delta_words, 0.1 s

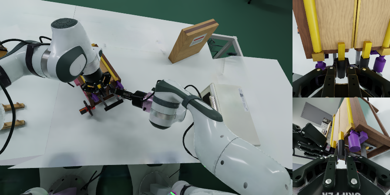R -34 648 337, -88 29 38, 41 87 29, 19. L -90 646 330, 23 97 -9, 81 -14 57, 19. Camera 868, 17 89 43, 98 -19 0

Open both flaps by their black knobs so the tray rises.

R right 3 up 14 away 3 tipaway 0 close 19 L left 4 up 14 near 2 close 19
